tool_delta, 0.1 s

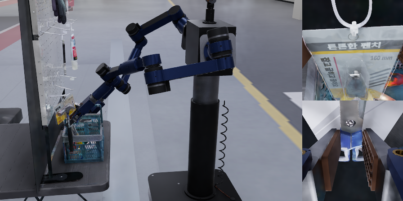R -429 845 1963, -69 72 -12, 55 41 -73, 19. L -419 713 1630, -73 68 -3, -6 -3 100, 70. Base. Camera 919, 0 34 94, 100 0 0

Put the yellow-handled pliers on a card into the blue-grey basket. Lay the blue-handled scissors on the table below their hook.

R503503507499500512489 L496502503500498501489 B500500500
